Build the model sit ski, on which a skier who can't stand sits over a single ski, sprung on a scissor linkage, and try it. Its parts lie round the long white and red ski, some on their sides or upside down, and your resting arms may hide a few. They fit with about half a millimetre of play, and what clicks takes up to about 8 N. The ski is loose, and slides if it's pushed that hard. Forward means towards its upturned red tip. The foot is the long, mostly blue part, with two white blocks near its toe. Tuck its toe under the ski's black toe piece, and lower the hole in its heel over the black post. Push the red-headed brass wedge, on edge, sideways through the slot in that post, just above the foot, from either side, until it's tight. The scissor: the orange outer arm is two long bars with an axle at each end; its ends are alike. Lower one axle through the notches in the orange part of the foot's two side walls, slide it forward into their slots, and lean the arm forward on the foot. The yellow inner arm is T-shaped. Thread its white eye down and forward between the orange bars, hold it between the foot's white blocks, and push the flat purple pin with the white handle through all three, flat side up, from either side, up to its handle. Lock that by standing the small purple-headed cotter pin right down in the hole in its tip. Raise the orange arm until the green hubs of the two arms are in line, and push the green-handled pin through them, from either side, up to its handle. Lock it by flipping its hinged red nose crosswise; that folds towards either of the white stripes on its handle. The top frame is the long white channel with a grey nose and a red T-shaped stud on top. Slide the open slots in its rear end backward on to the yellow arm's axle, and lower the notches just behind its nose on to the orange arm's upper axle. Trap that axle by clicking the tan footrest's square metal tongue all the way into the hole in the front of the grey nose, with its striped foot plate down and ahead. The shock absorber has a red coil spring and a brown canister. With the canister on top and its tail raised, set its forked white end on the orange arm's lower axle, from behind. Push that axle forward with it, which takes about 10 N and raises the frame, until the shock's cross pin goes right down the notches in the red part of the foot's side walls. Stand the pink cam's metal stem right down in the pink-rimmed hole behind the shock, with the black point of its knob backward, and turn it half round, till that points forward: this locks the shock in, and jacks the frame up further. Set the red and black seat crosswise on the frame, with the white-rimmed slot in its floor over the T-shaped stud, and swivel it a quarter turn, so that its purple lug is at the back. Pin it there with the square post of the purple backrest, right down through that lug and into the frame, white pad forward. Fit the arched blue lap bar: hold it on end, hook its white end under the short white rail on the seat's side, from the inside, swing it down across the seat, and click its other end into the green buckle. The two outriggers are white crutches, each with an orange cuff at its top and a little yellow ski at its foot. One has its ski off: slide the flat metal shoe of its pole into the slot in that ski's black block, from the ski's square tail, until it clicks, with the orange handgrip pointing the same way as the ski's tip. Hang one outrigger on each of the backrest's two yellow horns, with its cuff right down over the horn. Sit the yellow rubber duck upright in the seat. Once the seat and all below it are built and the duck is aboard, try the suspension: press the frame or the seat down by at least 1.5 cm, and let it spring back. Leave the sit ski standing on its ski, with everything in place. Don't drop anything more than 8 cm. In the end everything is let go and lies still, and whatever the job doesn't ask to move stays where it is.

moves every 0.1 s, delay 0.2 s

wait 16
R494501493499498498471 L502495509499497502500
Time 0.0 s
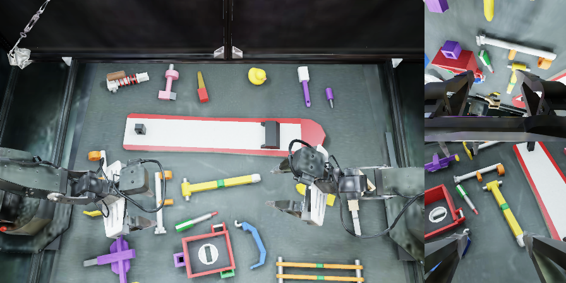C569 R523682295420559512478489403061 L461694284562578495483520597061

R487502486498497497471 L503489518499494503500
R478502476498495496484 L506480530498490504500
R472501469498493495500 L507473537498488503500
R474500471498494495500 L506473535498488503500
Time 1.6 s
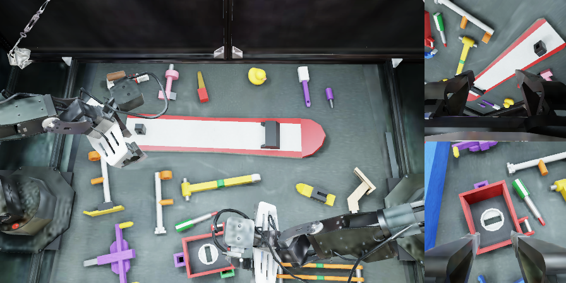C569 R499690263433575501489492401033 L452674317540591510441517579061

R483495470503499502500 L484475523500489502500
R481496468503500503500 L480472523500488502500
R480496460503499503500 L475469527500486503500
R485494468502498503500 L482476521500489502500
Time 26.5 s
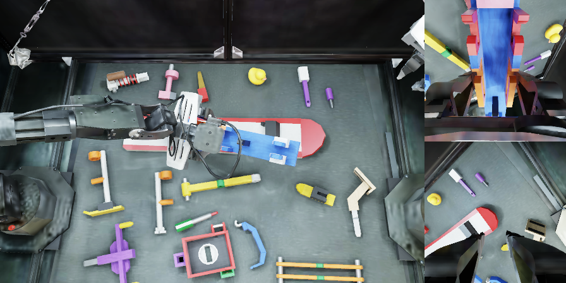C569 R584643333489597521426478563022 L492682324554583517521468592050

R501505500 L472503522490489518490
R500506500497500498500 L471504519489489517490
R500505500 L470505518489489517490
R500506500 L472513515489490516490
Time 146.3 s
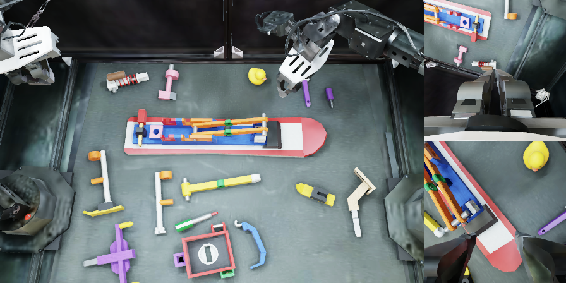C569 R537678352476597493431478431043 L419644336513598518404517478000

R516511531493519490500
R516514532493518490500
R516517534493519490500
R516520534493519489500
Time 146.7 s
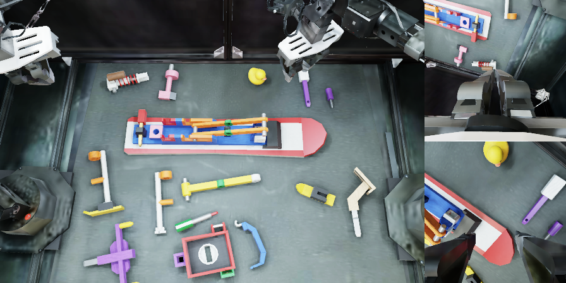C569 R543680362486598489415482451043 L419644336513598518404517478000

R517522534494519489500
R518522534494519489500
R519523530495518490500
R519522525495516491500
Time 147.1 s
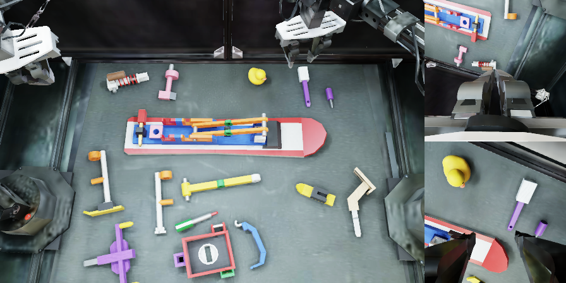C569 R548687373495598483404491475043 L419644336513598518404517478000

R516520520496513493500
R512519513497509495500
R509517507499505496500
R506516504499503497500
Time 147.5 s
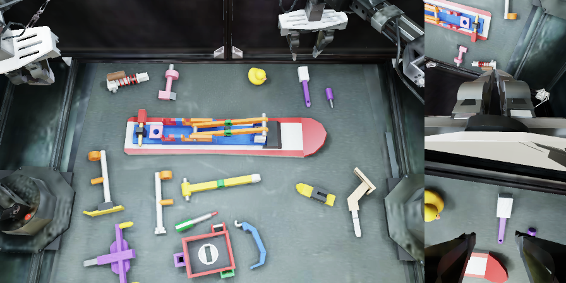C569 R553694380500598479400498492043 L419644336513598518404517478000

R505514502499503498500
R505511501
R505510500
R505511498
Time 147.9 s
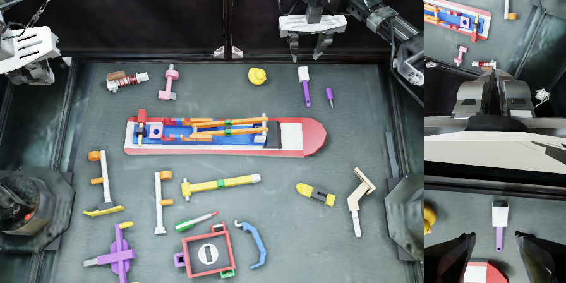C569 R553697381501598478400500495043 L419644336513598518404517478000

R506513497
R506513496
R506510497
R505507497
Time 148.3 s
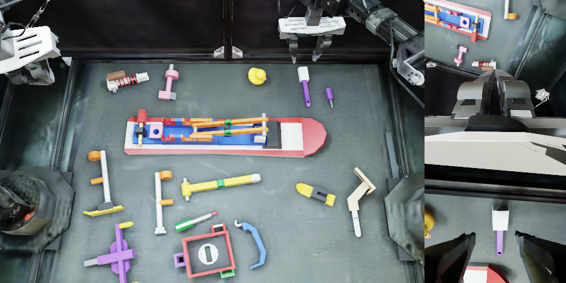C569 R553700381501598479400500495043 L419644336513598518404517478000

R506506498
R505506498
R505505498
R505504498
R505504498
R505504498
R505504498
R505504498
R505504498
R505504498
R505504498
R504504498
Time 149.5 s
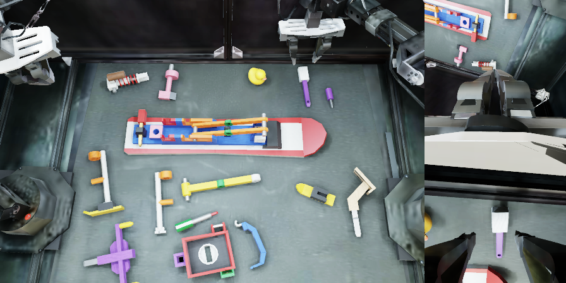C569 R553701381501598478400500495043 L419644336513598518404517478000

R504504499
R504503499
R503503499
R503503499
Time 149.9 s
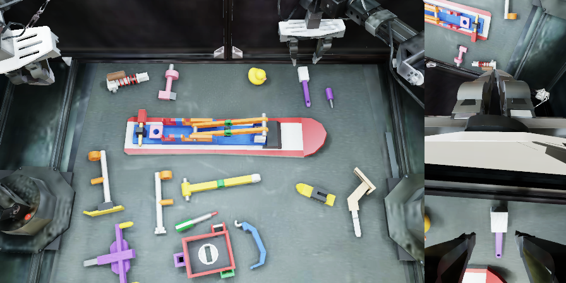C569 R554701381501598478400500495043 L419644336513598518404517478000

R503503499
R503502499
R503502500
R503501500
R502501500
R502501500
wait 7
R500509498
R500516497
R499517497
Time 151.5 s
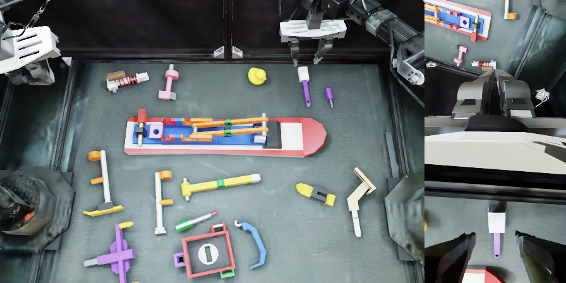C569 R555702380502597477400501496043 L419644336513598518404517478000

R500514497
R499511497
R499510497
R498509497
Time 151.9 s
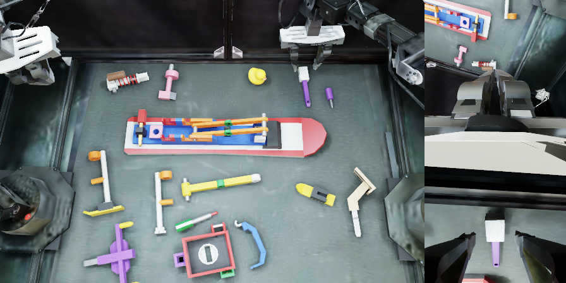C569 R555708380502597477400501497043 L419644336513598518404517478000

R498508498
R497508497
R497508497
R497505497
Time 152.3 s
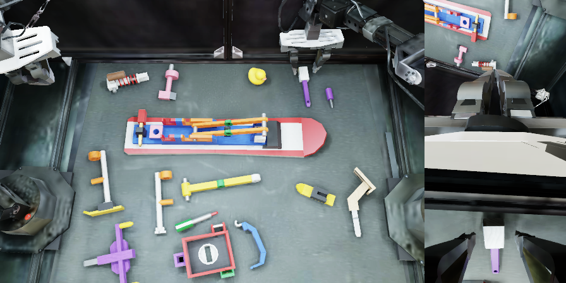C569 R556710379502597477400501497043 L419644336513598518404517478000

R498503498
R497501498
R496500498
R497500498
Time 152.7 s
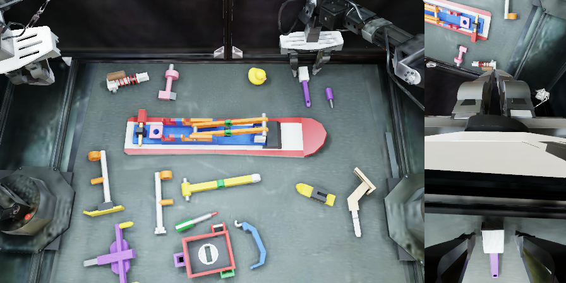C569 R556712379502597477400501496043 L419644336513598518404517478000

R497500498
R496500498
R497500498
R497500498
R497499499
R497500499
R496500498
R497500499
R497500498
R498500499
R498499500
R498499499
R498499499
R498499499
R498500499
R498500499
R498499499
R498499499500499500460
R498499499500499500460
R498499500500499500472
R499500500500500500478
R499500500501500500478
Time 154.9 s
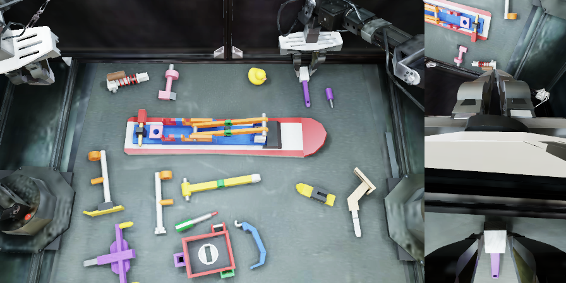C569 R555712379502597477400501496023 L419644336513598518404517478000

R499500500500500500478
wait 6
R498488500 L504503502501502500537
R498477500 L508505503502505500537
R499463500502500501490 L517512503502511500527
R500453501503500501490 L524518503502515501507
R501450502505500502490 L525519502503515501500
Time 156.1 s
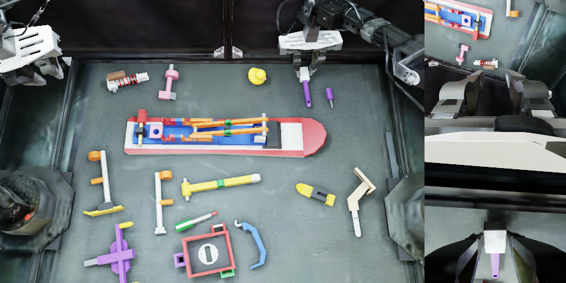C569 R555709377503597475400502495023 L421645338514597520403518483036

R503451498506500502490 L525519500503514501500
R505450495507500503490 L524519500503514501500
R508450491507500502490 L525519499503515501500
R507463492505500501490 L517514499502511500500
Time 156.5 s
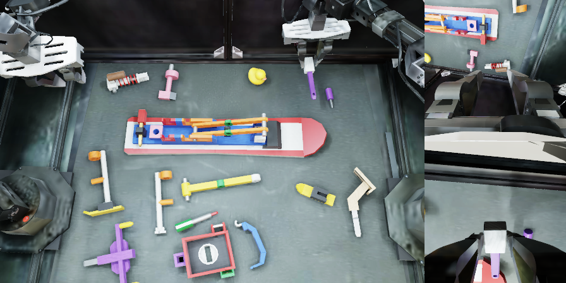C569 R556694377502598480400501494023 L429650339518596521402518500036

R508466489505500501490 L517514497502511500500
R510463486506500501490 L520515496503513500500
R512458482506500502490 L525517494503515500500
R509468487505501502490 L518514495502511501500
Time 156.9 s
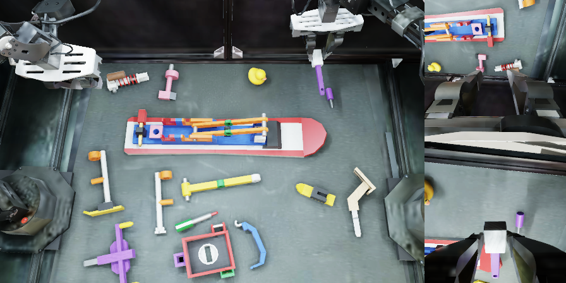C569 R558683373501599485400500494023 L436655339521595522403518515036

R511470485505501501490 L517514494502510500500
R514468482506500501490 L518516494503512500500
R516463479507500502490 L523517492503515500500
R512471484506500502490 L518514492502511501500
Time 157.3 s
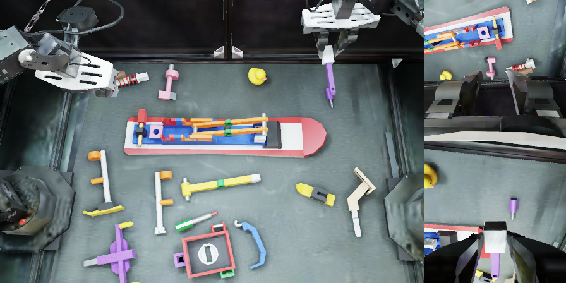C569 R562673368499600491400499494023 L442659337524595522406518528036

R513474483505500501490 L517514491502511500500
R515474479506500501490 L519516490503513500500
R518470474507500501490 L522518488504514500500
R513479482505500501490 L516513489503511500500
